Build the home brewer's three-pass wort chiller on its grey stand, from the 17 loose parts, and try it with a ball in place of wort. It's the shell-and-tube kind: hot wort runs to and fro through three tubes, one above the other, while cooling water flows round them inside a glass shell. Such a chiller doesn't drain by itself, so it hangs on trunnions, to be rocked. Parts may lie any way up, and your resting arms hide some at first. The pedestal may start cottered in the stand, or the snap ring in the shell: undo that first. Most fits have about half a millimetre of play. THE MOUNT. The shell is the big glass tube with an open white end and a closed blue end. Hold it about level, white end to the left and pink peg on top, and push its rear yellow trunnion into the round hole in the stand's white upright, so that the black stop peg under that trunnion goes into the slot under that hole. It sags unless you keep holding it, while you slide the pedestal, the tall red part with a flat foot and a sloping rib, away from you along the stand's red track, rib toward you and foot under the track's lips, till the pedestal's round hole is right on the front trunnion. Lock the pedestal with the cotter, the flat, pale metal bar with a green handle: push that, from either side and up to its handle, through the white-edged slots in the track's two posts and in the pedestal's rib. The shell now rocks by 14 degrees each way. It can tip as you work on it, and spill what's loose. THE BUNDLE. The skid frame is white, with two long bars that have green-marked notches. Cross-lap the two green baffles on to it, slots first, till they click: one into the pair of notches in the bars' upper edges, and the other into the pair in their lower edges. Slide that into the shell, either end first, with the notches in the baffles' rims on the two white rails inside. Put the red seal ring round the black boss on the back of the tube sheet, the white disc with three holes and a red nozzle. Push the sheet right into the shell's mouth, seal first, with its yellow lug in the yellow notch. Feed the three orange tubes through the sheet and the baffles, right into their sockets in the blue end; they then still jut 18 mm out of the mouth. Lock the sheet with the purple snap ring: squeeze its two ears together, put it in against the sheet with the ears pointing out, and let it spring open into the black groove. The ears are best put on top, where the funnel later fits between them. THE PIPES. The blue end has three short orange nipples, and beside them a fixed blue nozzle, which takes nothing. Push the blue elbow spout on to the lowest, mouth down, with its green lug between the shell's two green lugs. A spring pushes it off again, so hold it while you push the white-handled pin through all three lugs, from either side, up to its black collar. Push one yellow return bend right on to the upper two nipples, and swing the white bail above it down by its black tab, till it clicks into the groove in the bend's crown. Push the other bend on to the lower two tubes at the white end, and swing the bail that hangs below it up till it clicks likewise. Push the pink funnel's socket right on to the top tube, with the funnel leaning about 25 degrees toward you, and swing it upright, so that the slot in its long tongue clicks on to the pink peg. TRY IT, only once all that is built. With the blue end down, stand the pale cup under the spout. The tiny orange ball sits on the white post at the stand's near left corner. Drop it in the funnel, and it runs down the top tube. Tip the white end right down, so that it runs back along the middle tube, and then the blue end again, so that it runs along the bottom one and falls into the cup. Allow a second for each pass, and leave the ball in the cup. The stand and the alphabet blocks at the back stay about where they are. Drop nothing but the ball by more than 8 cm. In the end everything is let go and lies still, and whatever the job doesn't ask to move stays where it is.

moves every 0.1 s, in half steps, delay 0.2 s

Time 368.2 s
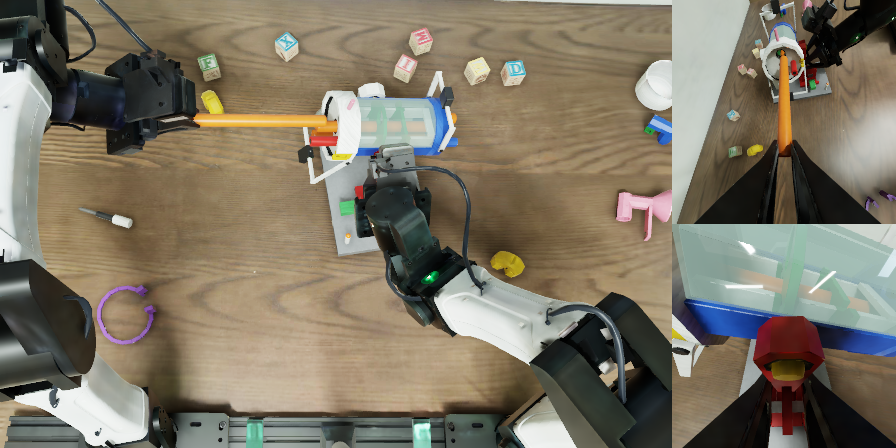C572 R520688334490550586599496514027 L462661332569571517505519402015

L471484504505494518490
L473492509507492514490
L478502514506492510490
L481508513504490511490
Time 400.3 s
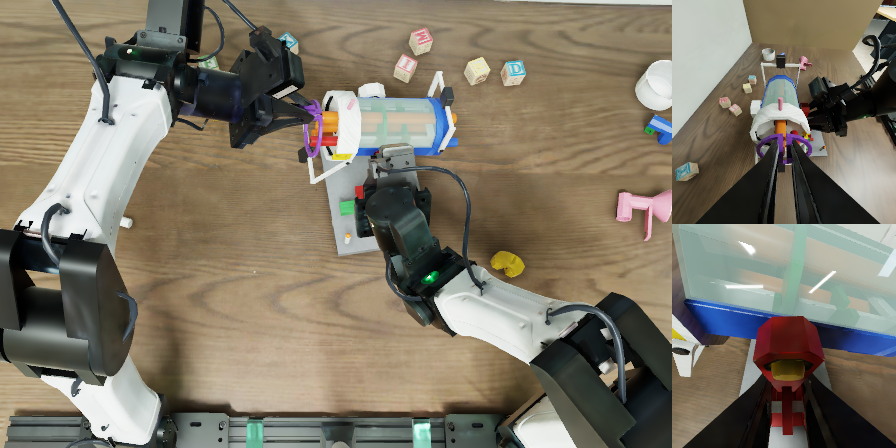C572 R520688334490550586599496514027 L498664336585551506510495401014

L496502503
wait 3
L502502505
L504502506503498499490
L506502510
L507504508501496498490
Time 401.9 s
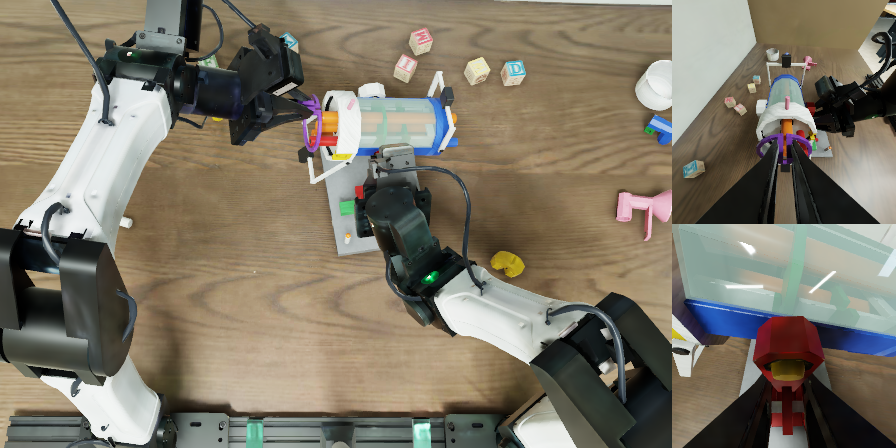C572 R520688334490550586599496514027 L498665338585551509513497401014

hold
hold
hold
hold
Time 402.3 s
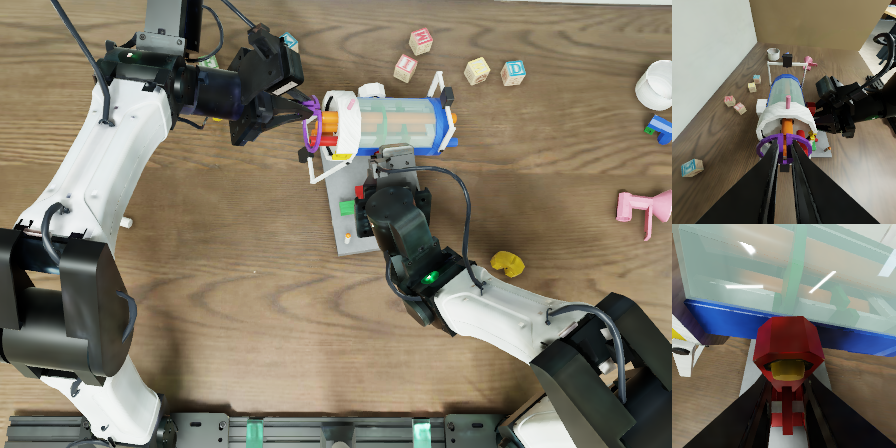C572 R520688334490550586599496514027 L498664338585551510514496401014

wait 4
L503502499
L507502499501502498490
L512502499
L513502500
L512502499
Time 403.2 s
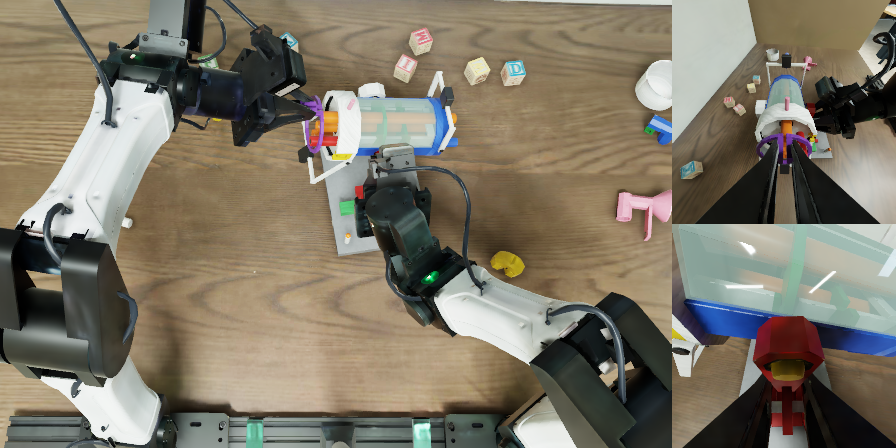C572 R520688334490550586599496514027 L499665338585551510513497401014

L512504499
L512504499499500497490
L512504499
L507502499
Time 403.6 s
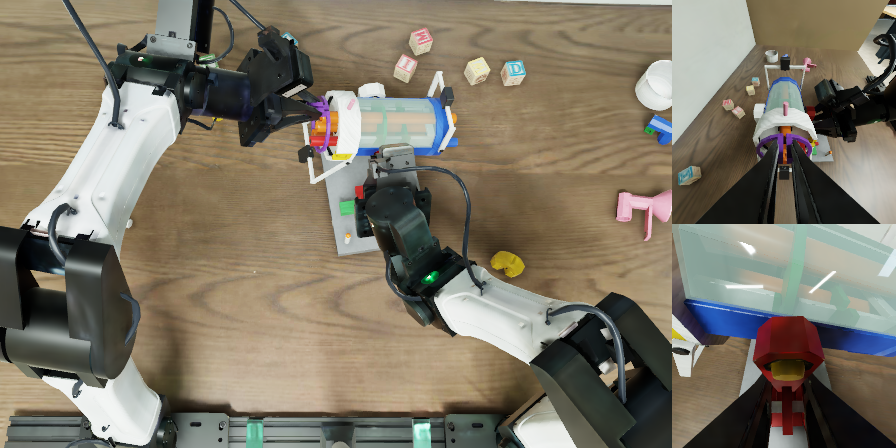C572 R520688334490550586599496514027 L501665338586550509512498401014

hold
hold
hold
L503498499
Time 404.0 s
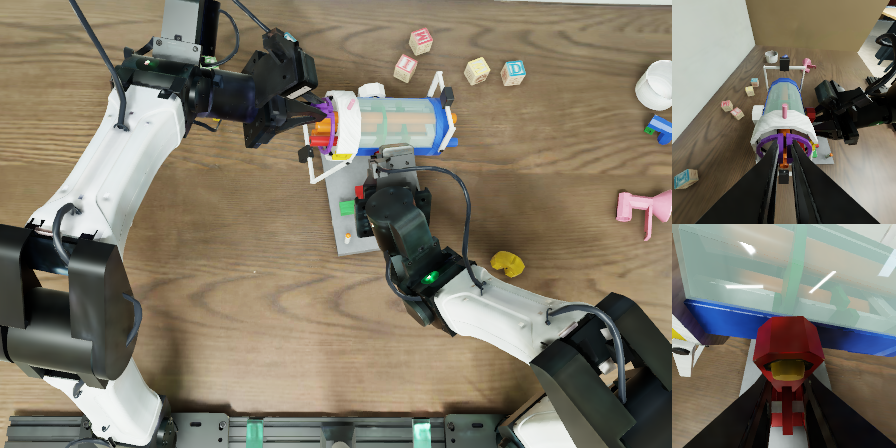C572 R520688334490550586599496514027 L502665338586550509512497401014

L506498501
L509498500499500497490
L509500500
L507500499
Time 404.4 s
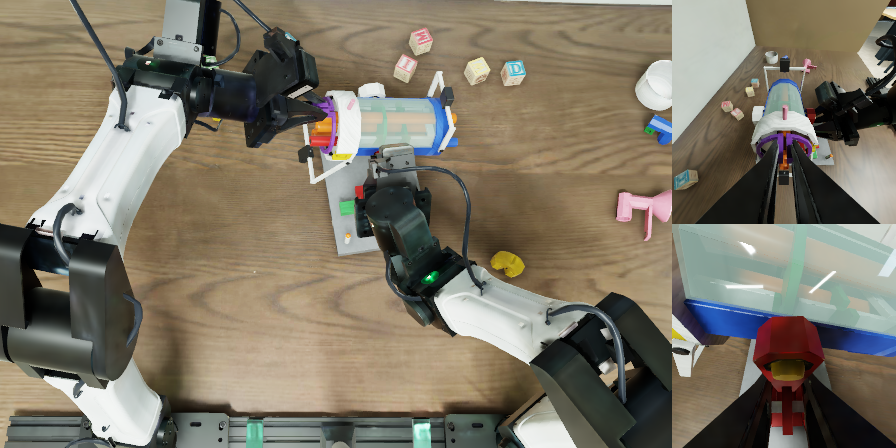C572 R520688334490550586599496514027 L503665338586550509512497401014

L507500499
L506500501
L506498501
L505498498
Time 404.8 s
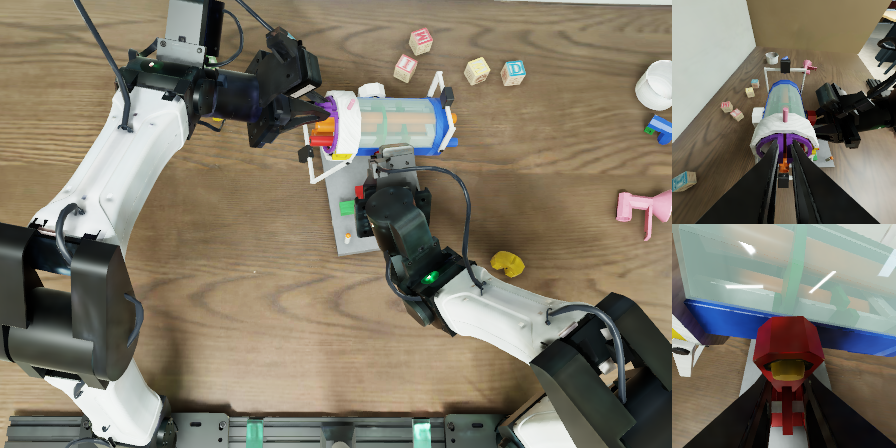C572 R520688334490550586599496514027 L504665338586549510513496401014

L505498498
L505498498
L505498498
L505498498
L505498498
L504498500
L505498498
L504498500
L504498500
L504498500
L507498499
L510500498
L510500498499502497490
L512500497
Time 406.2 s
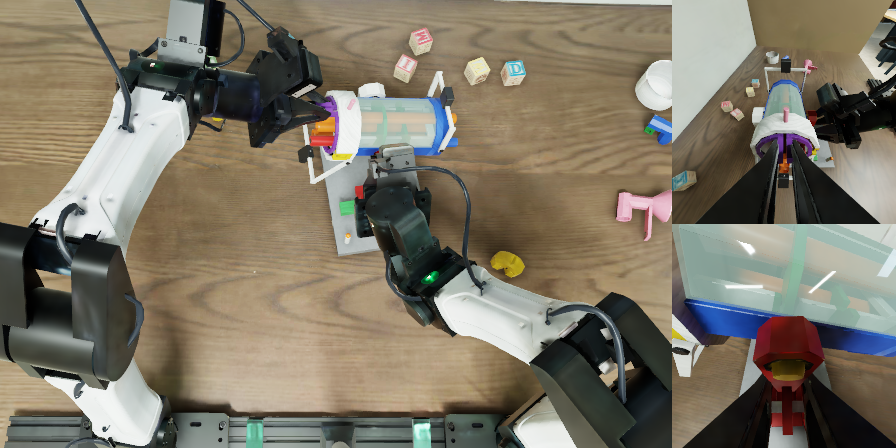C572 R520688334490550586599496514027 L504666339586550510513496401014

L510500498
L508498497498504495490
L505498498498504495490
L508500497498504495490
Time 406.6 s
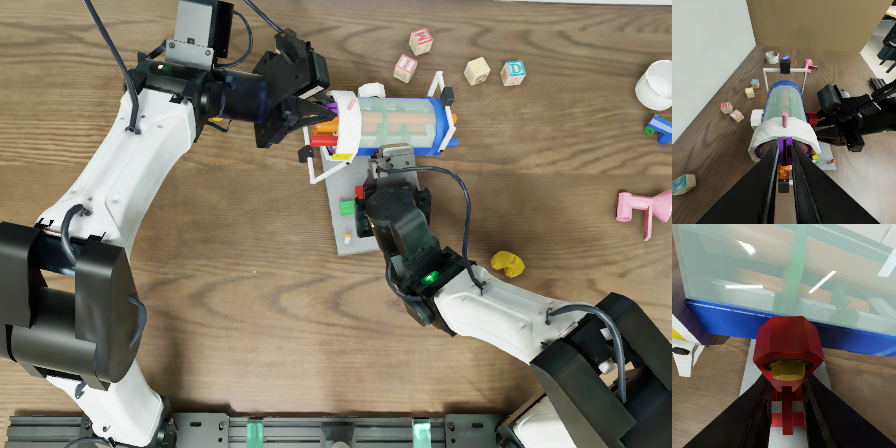C572 R520688334490550586599496514027 L506666339586550510513497401014

L508500497498504495490
L508500497498504495490
L506500496498504495490
L506500496498504495490
L508500497498504495490
L508500497498504495490
L506500496498504495490
L506500496498504495490
L506500496498504495490
L506500496498504495490
L506500496498504495490
L506500496498504495490
L506500496498504495490
L506500496498504495535
L506500496498504495535
L504502495495502496524
L492508503494498499500
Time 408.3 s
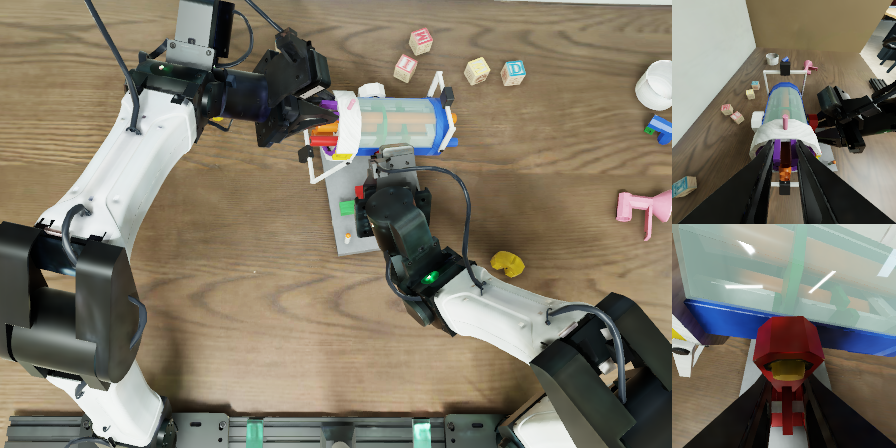C572 R520688334490550586599496514027 L508665338587548509510499401047

L488512506495496502500
L488512506
L490512506
L493512506
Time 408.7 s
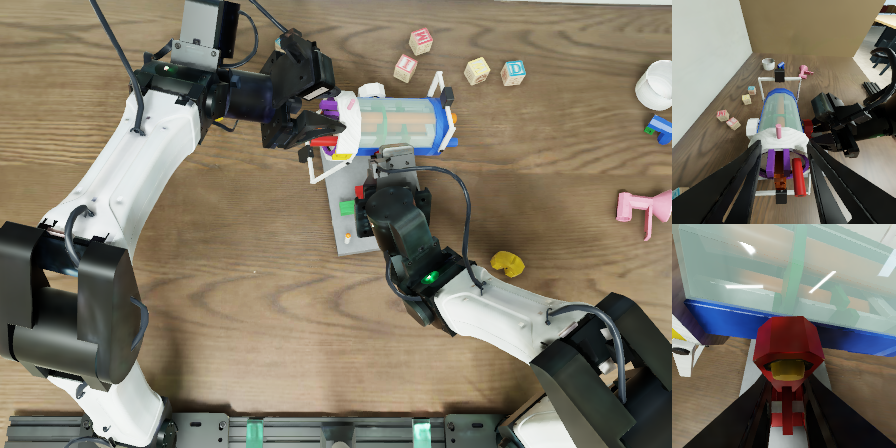C572 R520688334490550586599496514027 L508664337588547507509498400048

L494512504
L494512504
L494510504
L496510505
L496510505
L498508504
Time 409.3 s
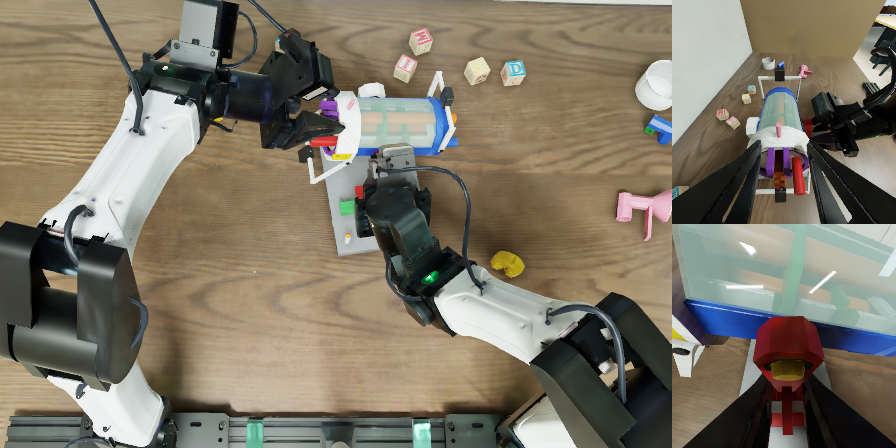C572 R520688334490550586599496514027 L508664337588547507510497401048

L499508502
L502504501
hold
hold
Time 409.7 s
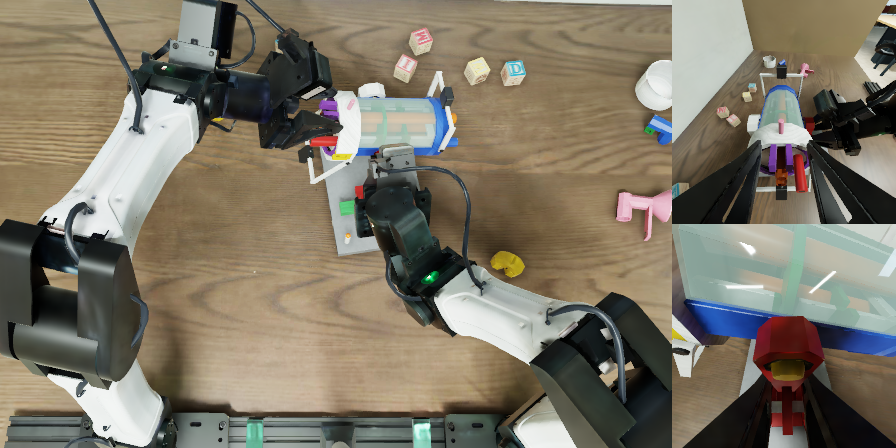C572 R520688334490550586599496514027 L507665338588548508511496401048

hold
hold
hold
L500500500500500500460
L500500500500500500460
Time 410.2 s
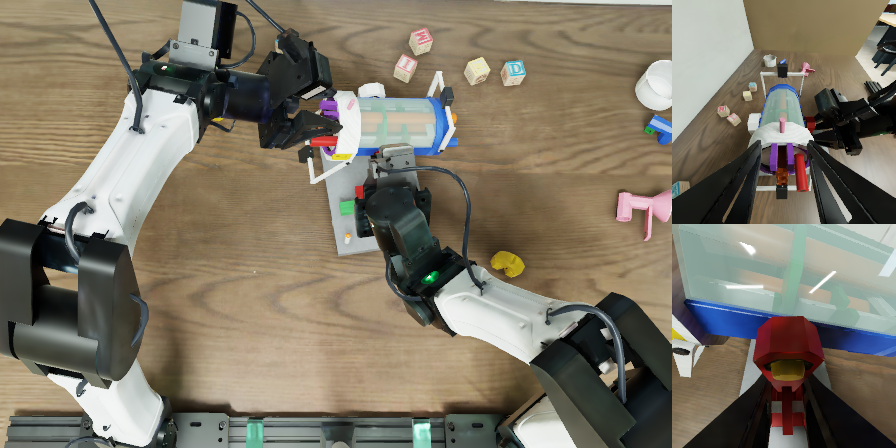C572 R520688334490550586599496514027 L507666338587548508511496401048

L501498498501502498473
L503498499501502498486
L503498499501502498486
L503498499501502498486
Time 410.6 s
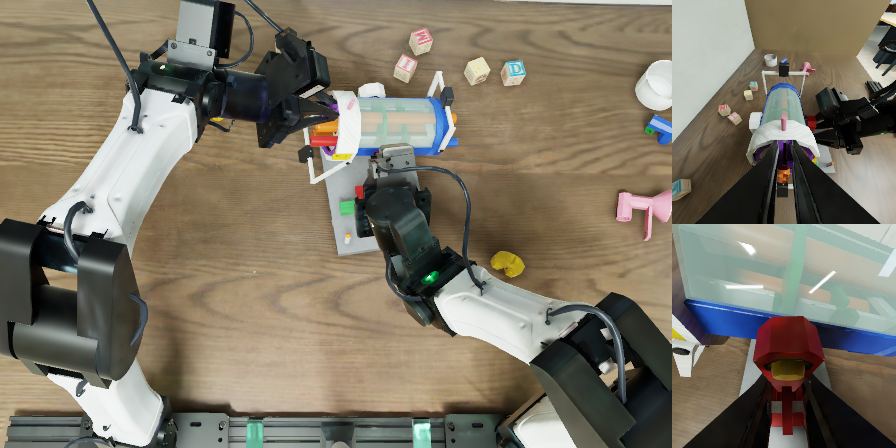C572 R520688334490550586599496514027 L507666338587548509512496401014

hold
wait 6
L503496499502502496490
L503496499
L501496498503500495490
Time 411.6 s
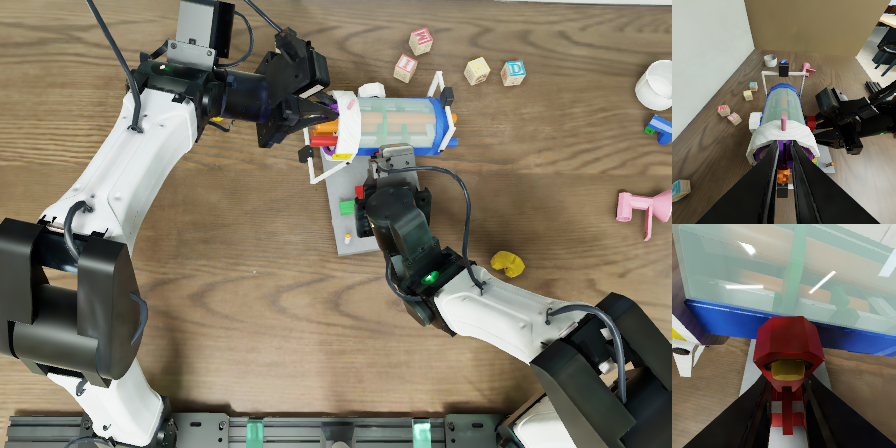C572 R520688334490550586599496514027 L507666338588547508512496401014

L500496500503500495490
L501496498
L501494498502500496490
L501494498
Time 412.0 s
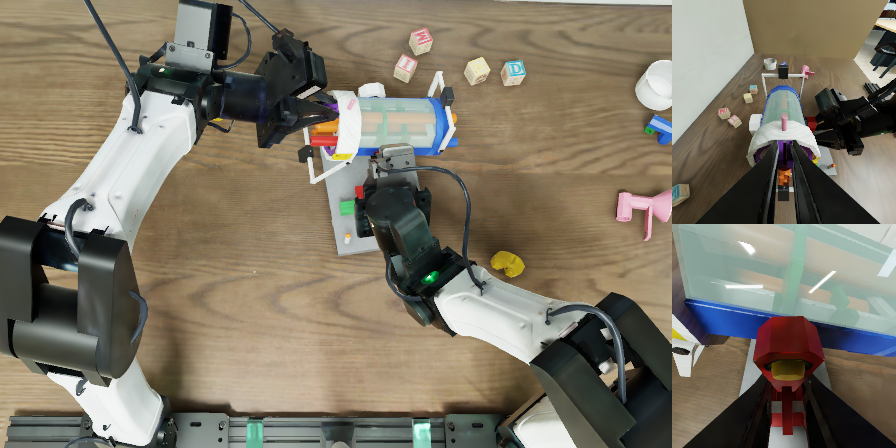C572 R520688334490550586599496514027 L507666339589545508511497401014

L501494498
L501494498
L501494498
L501494498
